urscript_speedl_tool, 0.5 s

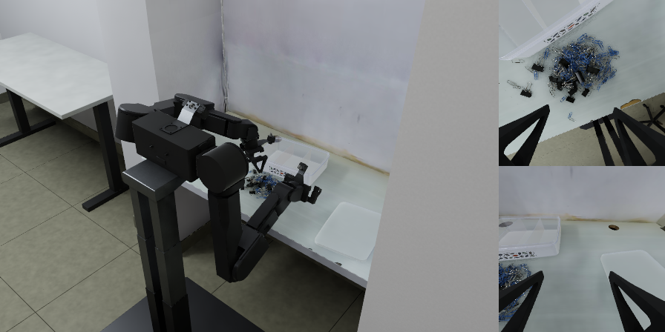R 228 1094 1461, 61 36 71, 76 -1 -65, 99. L 22 1093 1604, 16 99 -5, 42 -11 -90, 99. Camera 1214, 0 56 83, 100 0 0

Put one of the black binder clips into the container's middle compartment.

speedl(in_tool([0.000, 0.000, 0.000, 0.00, 0.00, 0.00]), a=5) # right
rq_move(2) # right
speedl(in_tool([-0.030, -0.062, -0.004, 0.16, -0.21, -0.13]), a=5) # left
rq_move(0) # left
